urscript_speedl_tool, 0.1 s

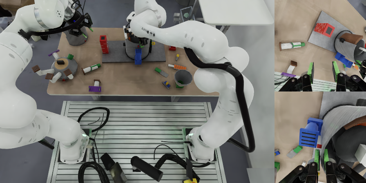R 44 838 726, 0 100 0, -29 0 96, 8. L -263 708 696, 29 93 22, 78 -37 51, 40. Camera 1009, 2 91 43, 100 -2 0

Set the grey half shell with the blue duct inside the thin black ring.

speedl(in_tool([0.000, 0.000, 0.000, 0.00, 0.00, 0.00]), a=5) # right
rq_move(166) # right
speedl(in_tool([0.000, 0.000, 0.000, 0.00, 0.00, 0.00]), a=5) # left
rq_move(132) # left
